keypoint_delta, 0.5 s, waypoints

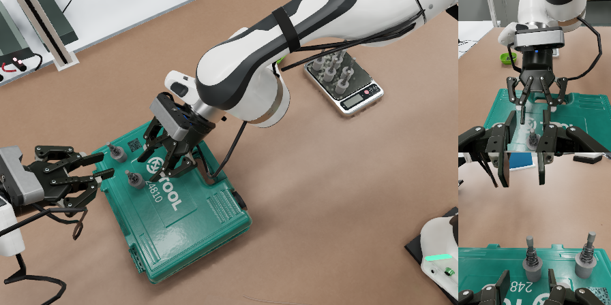R -160 671 284, -68 56 -47, -56 1 83, 52. L -220 569 245, 71 47 52, 59 0 -81, 37. Camera 810, 1 90 43, 100 -1 0

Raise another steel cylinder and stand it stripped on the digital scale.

R477531487478500533522499467 L500500500497500504503500497
